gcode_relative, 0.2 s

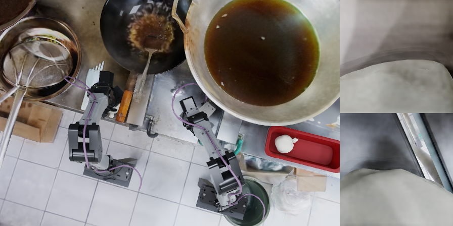R 307 -64 24, 18 -10 -98, -44 -90 1, 88. L 276 321 27, 0 0 -100, 85 -52 0, 87. Camera 140 18 1384, 12 3 -99, 26 -96 0

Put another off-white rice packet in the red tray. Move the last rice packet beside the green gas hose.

T1 G91 G1 X0.5 Y-0.3 Z0.0 A-0.2 B0.0 C-0.1 S81.9
T2 G91 G1 X-0.2 Y-0.1 Z0.5 A-0.1 B0.0 C-0.1 S81.9
